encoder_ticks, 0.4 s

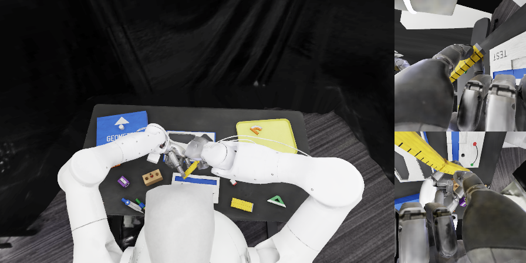R joints 134 -32 -44 119 -76 7 -12, 380 -24 248, 7 -3 -100, -77 -64 -3, 33, tips -46 -75 199, -44 -116 198, -22 -77 99, -3 -78 93, 16 -85 82. L joints 105 -21 -49 75 -25 46 14, 344 19 159, -90 -30 -31, 41 -36 -84, 8, tips -43 83 193, -45 99 192, -28 75 100, -8 77 94, 9 86 86. Camera 78 -28 1154, 43 -1 -90, -1 -100 0
3577,1680,1548,3399,1188,2128,1910,33,-46,-75,199,-44,-116,198,-22,-77,99,-3,-78,93,16,-85,82,3240,1811,1489,2898,1758,2572,2206,8,-43,83,193,-45,99,192,-28,75,100,-8,77,94,9,86,86

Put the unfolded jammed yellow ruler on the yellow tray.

3577,1680,1548,3400,1188,2128,1910,36,-46,-76,199,-44,-115,198,-22,-77,99,-3,-78,93,16,-85,82,3251,1819,1472,2897,1763,2565,2221,0,-43,83,193,-45,99,192,-28,75,100,-8,77,94,9,86,86
